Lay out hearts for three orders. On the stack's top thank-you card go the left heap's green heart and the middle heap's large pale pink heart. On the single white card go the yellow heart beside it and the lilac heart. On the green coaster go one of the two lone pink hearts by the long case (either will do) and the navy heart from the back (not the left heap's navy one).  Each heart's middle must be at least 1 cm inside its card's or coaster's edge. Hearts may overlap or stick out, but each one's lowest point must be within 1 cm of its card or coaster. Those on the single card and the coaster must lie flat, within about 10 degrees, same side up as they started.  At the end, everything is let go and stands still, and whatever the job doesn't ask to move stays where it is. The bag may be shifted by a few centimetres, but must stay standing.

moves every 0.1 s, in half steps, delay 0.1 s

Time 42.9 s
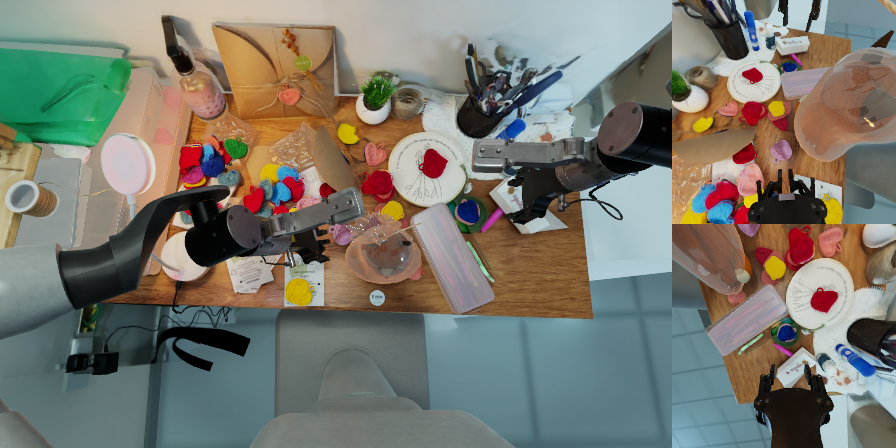C578 R578666295486599502516500599054e633580232 L494682283547587515528502404011e397591244

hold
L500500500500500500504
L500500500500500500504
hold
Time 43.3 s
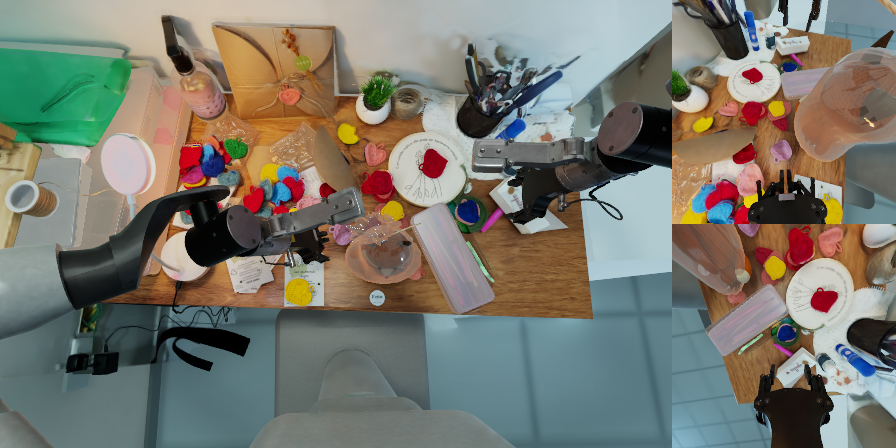C578 R578666295486599502516500599054e633580232 L494682283547587515528502404003e397591244

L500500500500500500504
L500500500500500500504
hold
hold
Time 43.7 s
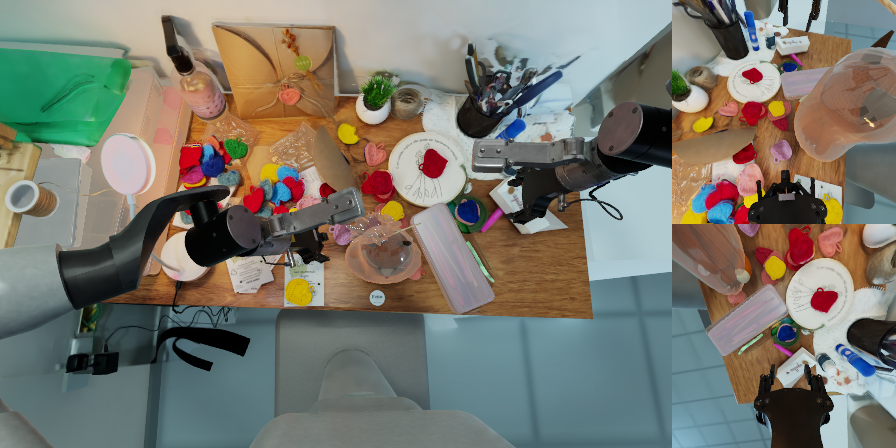C578 R578666295486599502516500599054e633580232 L494682283547587515528502404000e398591245

L506500502498510510540
L512500507495518520540
L517496513497522524540
L515498513499522526531
L513500511497522526519
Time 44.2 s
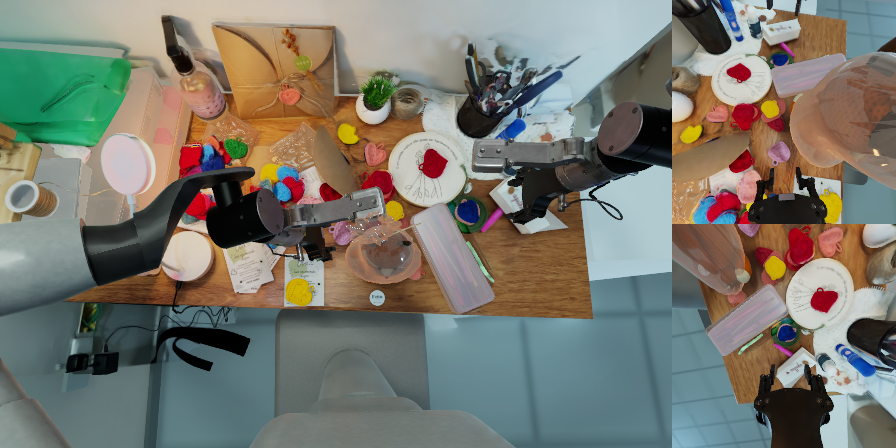C578 R578666295486599502516500599054e633580232 L497682284534594506514501401050e407588254

L513502511497522524509
L515504515499516518500
L515508513499510512500
L510508508500506508500
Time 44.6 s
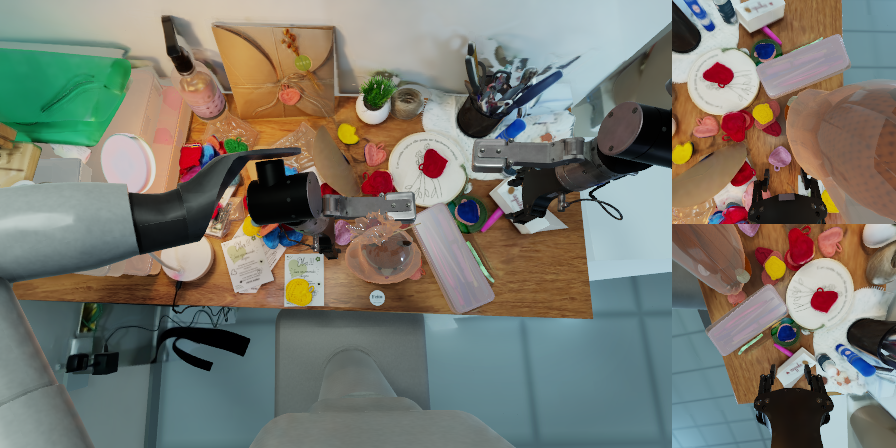C578 R578666295486599502516500599054e633580232 L500682285522597501502500400059e417584262

L506510506
L504512506
L506514506e516492509
L508514504e518492509
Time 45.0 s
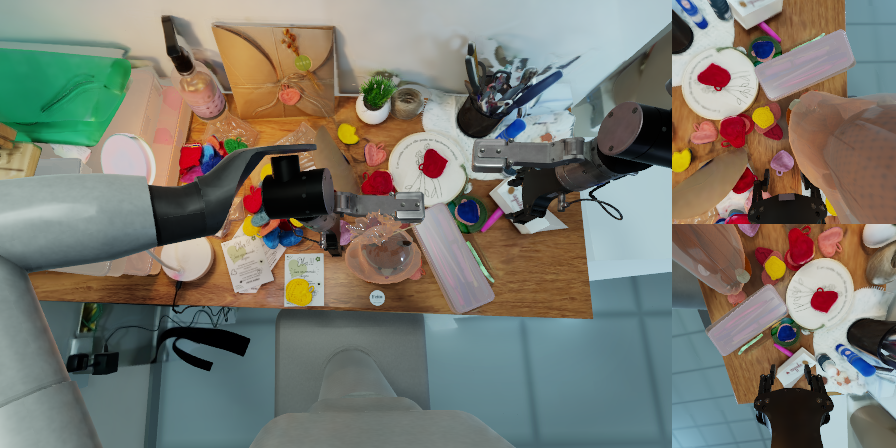C578 R578666295486599502516500599054e633580232 L502684286521598500501500400059e420584264

L504508506
L500504504
hold
hold
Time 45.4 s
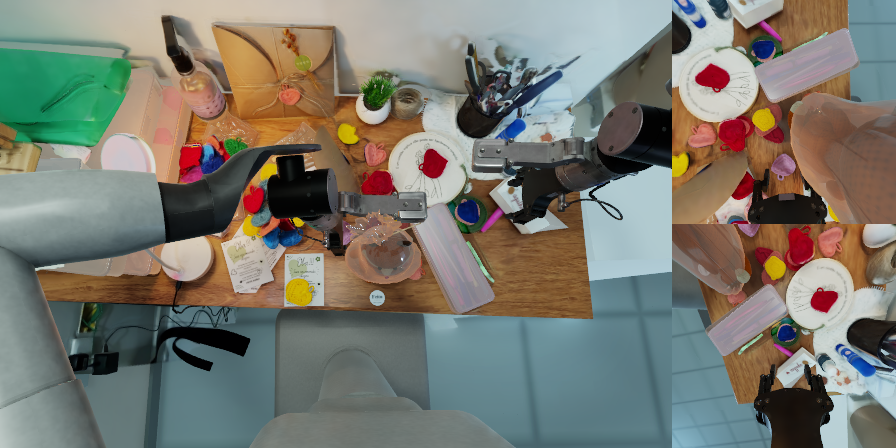C578 R578666295486599502516500599054e633580232 L503685287520598501501500400059e423584265

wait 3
L500506500
L500512502
L498512500
L498514500
L500514500
L500512498
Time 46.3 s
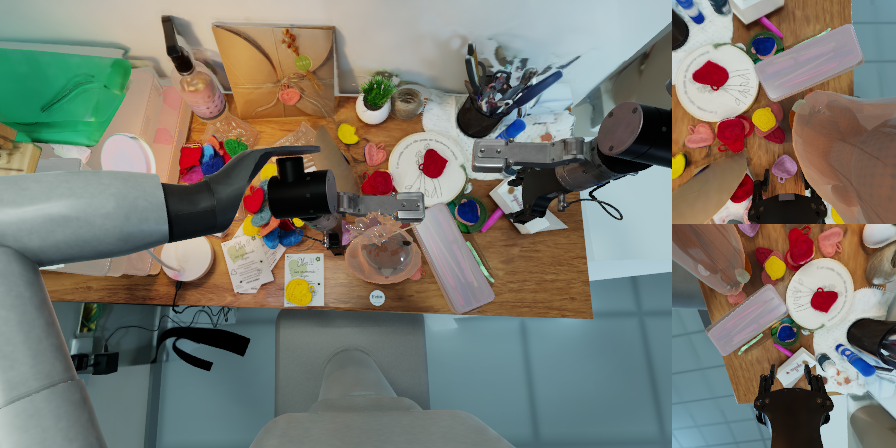C578 R578666295486599502516500599054e633580232 L502688287520598501501500400059e423585265

L500512498
L498512500
L498512500
L500510500
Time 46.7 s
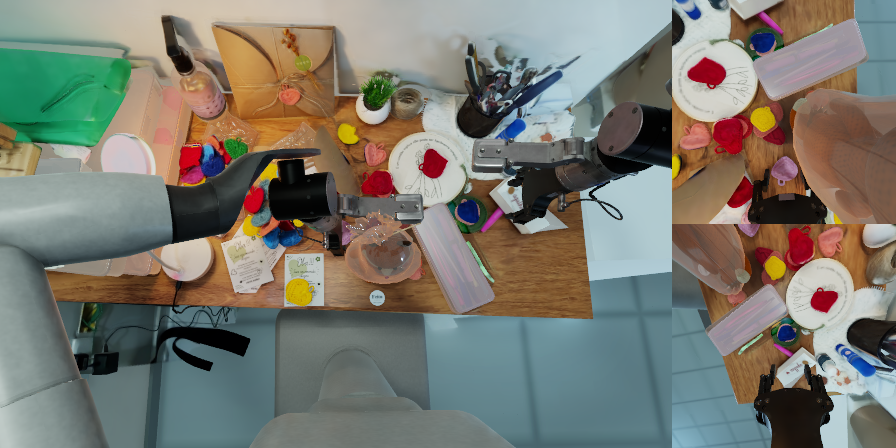C578 R578666295486599502516500599054e633580232 L502690287520598501501500400059e423586266

L500508498
L500508498
L500508498e506496502
L500508500e506496502
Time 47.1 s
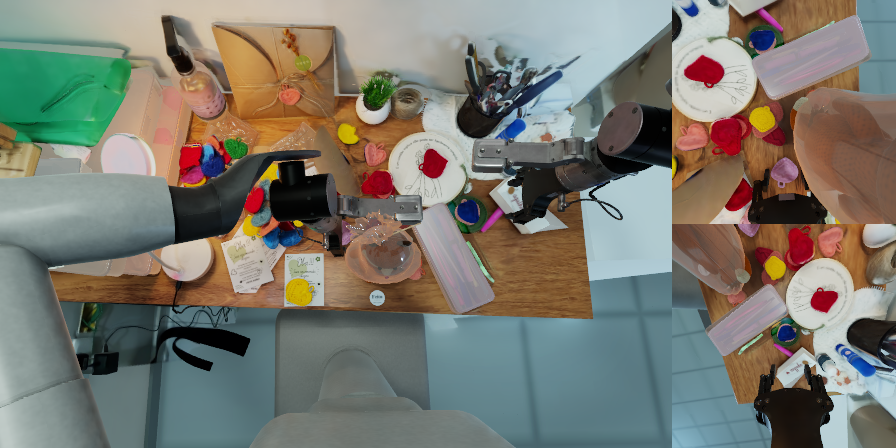C578 R578666295486599502516500599054e633580232 L503691287521598501501500400059e424586266

L500500500
L500500500
hold
hold
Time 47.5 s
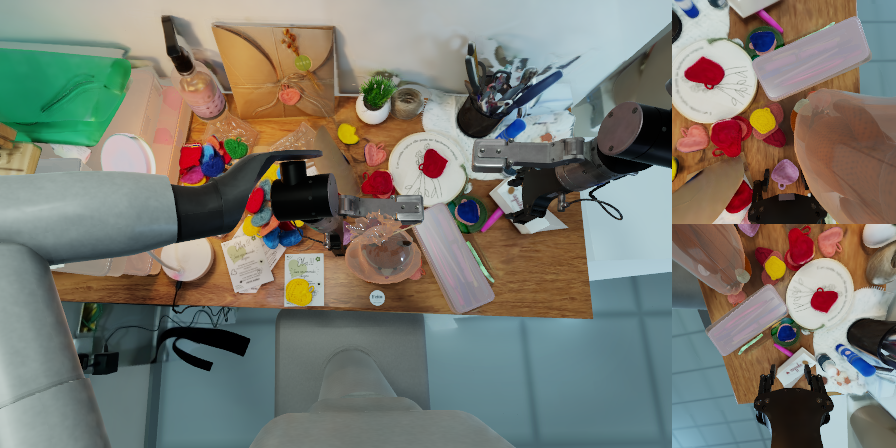C578 R578666295486599502516500599054e633580232 L503691287521598501501500400059e425586266

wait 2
L496500500
L494500500
L496500500500500500494
L498500500500500500494
L498500500500500498488
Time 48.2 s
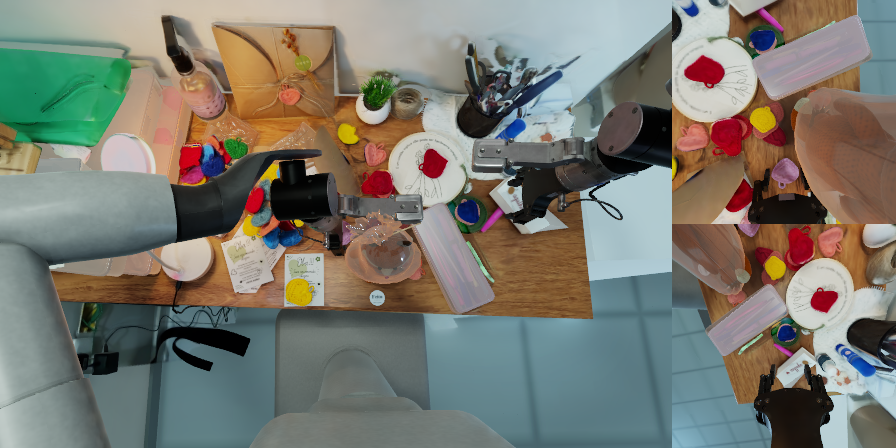C578 R578666295486599502516500599054e633580232 L502691287520598501501500400056e424586266

L498500498500500498488
L498502498500500500488
L500502498500500500488
L500500498500500500494
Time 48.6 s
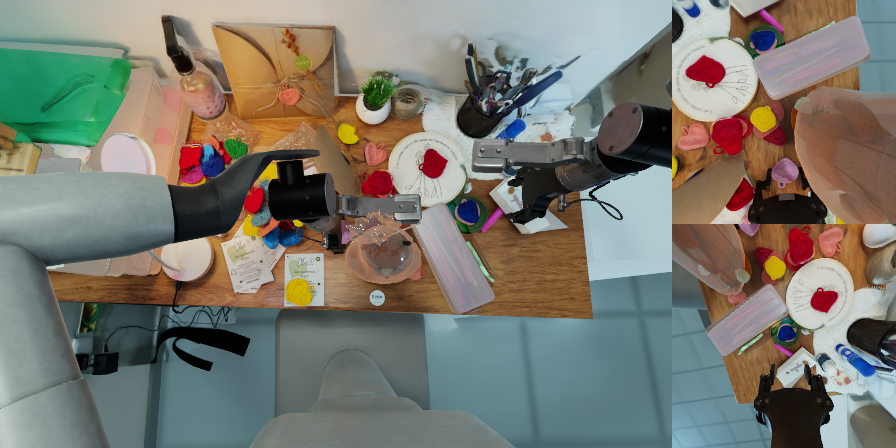C578 R578666295486599502516500599054e633580232 L502691287521598501501500400050e424586266

L500500498500500500494
L500502498500500500494
L500502498500500500504
L500500500
L500500500
L490480498500498494500
L480460497501494488500
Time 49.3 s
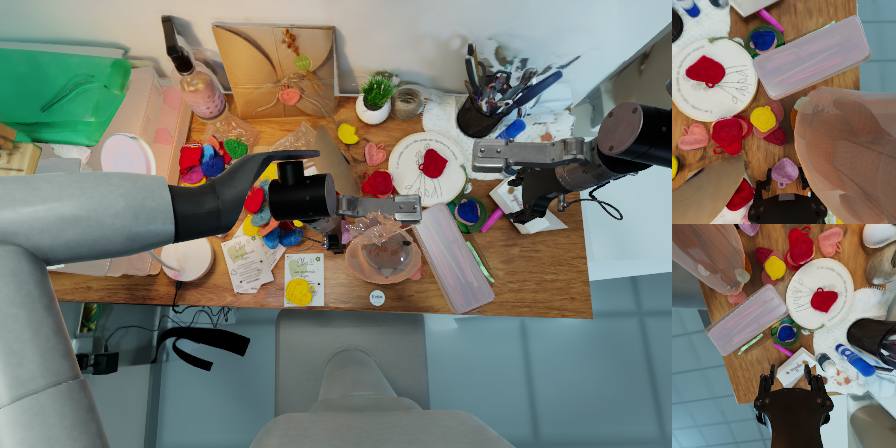C578 R578666295486599502516500599054e633580232 L502690287522598500501500400050e421585264

L472458495503480488500
L473466489502470490500
L471476477500466492500
L469480472500464492500
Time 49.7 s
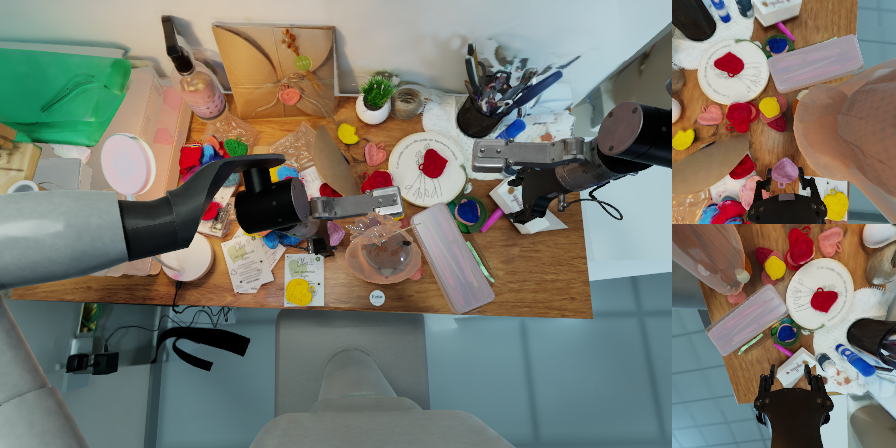C578 R578666295486599502516500599054e633580232 L496684285527596505517501401050e412585259

L472486469500466496500
L472490465498466502500
L476496459496468506500
L478500459496468508500
